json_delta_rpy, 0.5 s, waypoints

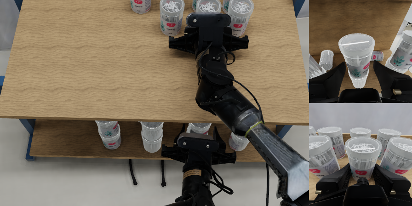R 545 -120 305, 93 -8 -35, -8 -100 2, 47. L 353 -102 152, 92 -15 -36, -16 -99 2, 64. Camera 5 20 989, 45 -2 -89, -5 -100 0

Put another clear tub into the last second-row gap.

{"right": {"position": {"x": 2.7, "y": 3.6, "z": 0.9}, "rotation": {"roll": 0.9, "pitch": -0.8, "yaw": 1.0}, "grip": 0.03}, "left": {"position": {"x": 3.8, "y": 0.8, "z": 1.7}, "rotation": {"roll": 0.4, "pitch": -0.9, "yaw": 0.0}, "grip": 0.61}}
